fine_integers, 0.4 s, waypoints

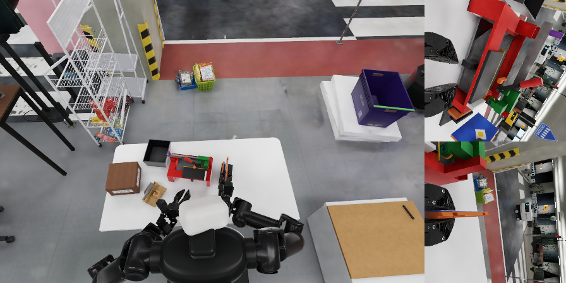R 493 -139 145, 95 -12 -28, -14 -99 -6, 10. L 405 109 92, 87 -42 -26, -27 -85 46, 30. Camera -113 -26 1424, 55 -2 -84, -4 -100 0
49348,-13892,14489,24781,-2354,18582,1003,40456,10937,9152,21328,521,14564,3040

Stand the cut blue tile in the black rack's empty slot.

51802,-14095,12761,23831,-2543,18233,0,44361,8634,5480,23094,-1961,19264,3152
